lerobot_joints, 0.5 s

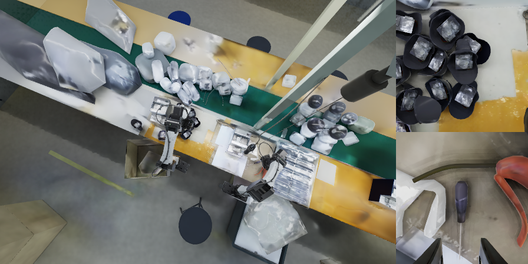R joints -20 95 71 -65 -5 26, 285 -351 97, 6 7 -100, -72 -69 -9, 30. L joints 13 77 98 -83 7 11, 278 301 301, 46 -2 -89, 0 -100 2, 98. Camera -29 76 1343, 25 10 -96, 42 -91 2
{"right_j1.pos": -20.5, "right_j2.pos": 94.5, "right_j3.pos": 71.4, "right_j4.pos": -64.8, "right_j5.pos": -5.0, "right_j6.pos": 25.7, "right_grip.pos": 30, "left_j1.pos": 12.7, "left_j2.pos": 77.2, "left_j3.pos": 97.7, "left_j4.pos": -83.5, "left_j5.pos": 7.0, "left_j6.pos": 10.8, "left_grip.pos": 100}

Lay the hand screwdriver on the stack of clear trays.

{"right_j1.pos": -21.4, "right_j2.pos": 94.8, "right_j3.pos": 70.9, "right_j4.pos": -64.2, "right_j5.pos": -6.1, "right_j6.pos": 26.9, "right_grip.pos": 29, "left_j1.pos": 12.7, "left_j2.pos": 77.2, "left_j3.pos": 97.7, "left_j4.pos": -83.5, "left_j5.pos": 7.0, "left_j6.pos": 10.8, "left_grip.pos": 100}
